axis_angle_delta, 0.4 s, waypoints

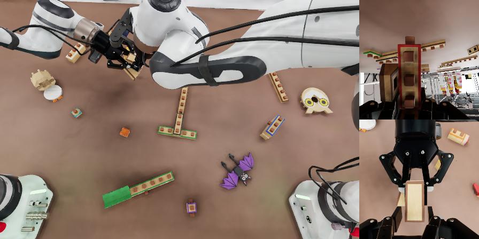R 464 132 193, 24 29 -92, 91 -40 11, 47. L 481 157 157, -34 -86 -39, 90 -42 13, 32. Camera 5 1 790, 37 -2 -93, 2 -100 3

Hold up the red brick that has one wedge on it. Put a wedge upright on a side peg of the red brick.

right position: -0.5 -1.3 3.0; rotation: -0.43 -0.39 0.81 0.8; gripper: 4.7
left position: -0.1 0.0 0.1; rotation: -0.59 0.52 -0.62 0.4; gripper: 0.0
